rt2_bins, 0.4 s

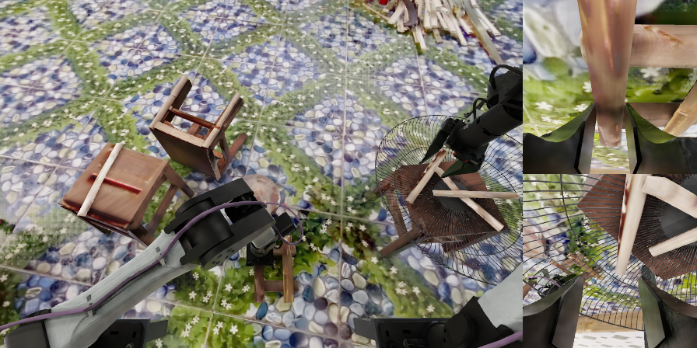R 379 -454 342, 8 7 -99, -63 -77 -11, 57. L 176 4 46, -2 2 -100, -1 -100 -2, 30. Camera 67 1 875, 47 0 -88, 0 -100 0

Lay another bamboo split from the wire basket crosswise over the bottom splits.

0 135 110 116 129 128 122 87 128 127 128 128 128 128 198
